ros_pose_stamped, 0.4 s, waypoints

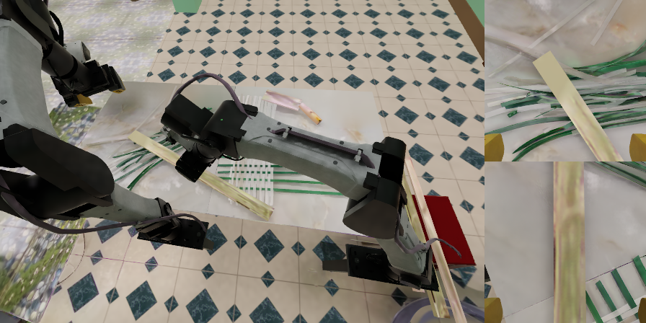R 178 230 168, 19 49 -85, 93 -38 -1, 76. L 276 489 285, 36 25 -90, 57 -82 0, 70. Camera -55 36 619, 46 14 -88, 16 -98 -7
right_pose: {position: {x: 0.1779, y: 0.2305, z: 0.1681}, orientation: {x: -0.799, y: -0.534, z: -0.226, w: 0.158}}
right_gripper: {position: 0.0761}
left_pose: {position: {x: 0.2761, y: 0.4892, z: 0.2849}, orientation: {x: -0.930, y: -0.289, z: -0.216, w: 0.066}}
left_gripper: {position: 0.0701}

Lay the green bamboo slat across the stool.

right_pose: {position: {x: 0.1951, y: 0.2730, z: 0.0686}, orientation: {x: -0.793, y: -0.531, z: -0.246, w: 0.168}}
right_gripper: {position: 0.0762}
left_pose: {position: {x: 0.2761, y: 0.4890, z: 0.2850}, orientation: {x: -0.930, y: -0.289, z: -0.216, w: 0.066}}
left_gripper: {position: 0.0694}
